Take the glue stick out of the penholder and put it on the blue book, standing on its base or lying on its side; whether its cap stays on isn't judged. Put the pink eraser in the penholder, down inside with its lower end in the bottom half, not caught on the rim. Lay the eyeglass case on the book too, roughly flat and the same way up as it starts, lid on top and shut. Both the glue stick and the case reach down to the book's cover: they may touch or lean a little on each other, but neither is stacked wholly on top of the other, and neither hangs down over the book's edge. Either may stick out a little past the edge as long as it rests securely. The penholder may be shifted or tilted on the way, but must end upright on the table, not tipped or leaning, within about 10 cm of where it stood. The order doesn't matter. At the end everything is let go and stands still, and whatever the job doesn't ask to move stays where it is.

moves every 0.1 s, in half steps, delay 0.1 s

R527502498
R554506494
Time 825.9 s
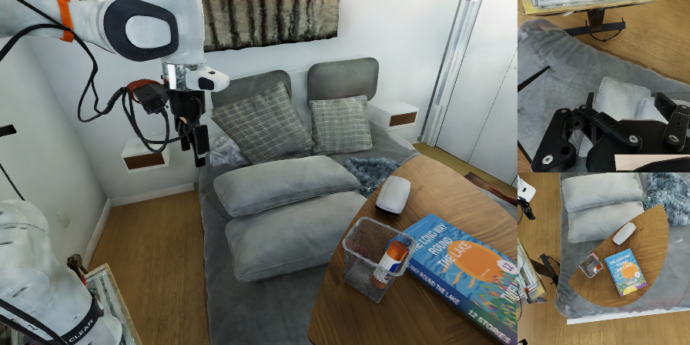C534 R457581378493600496445499583083e370511305

R603510490
R644510485
R673510481500496498500
R689512484500494498500
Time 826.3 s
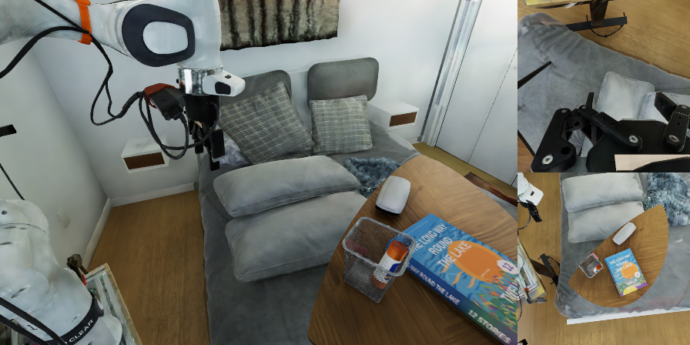C534 R469583377494600498445498584083e375509308

R693512485503488494500
R693512487506484491500
R691510486508480487500
R689508486510480485500
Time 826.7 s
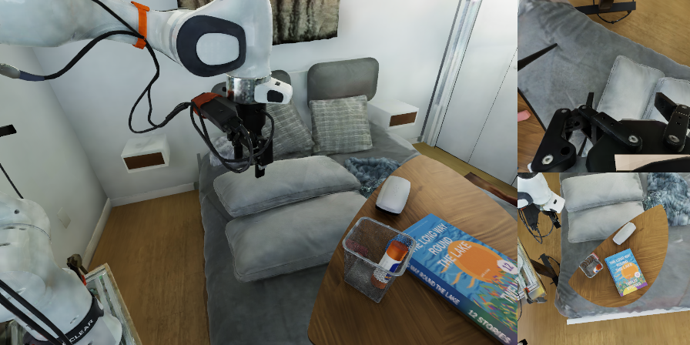C534 R498586373499600502441498580083e392507318

R686508490512478486500
R686508491515476484500
R685510493517474484500
R687512494517474482500
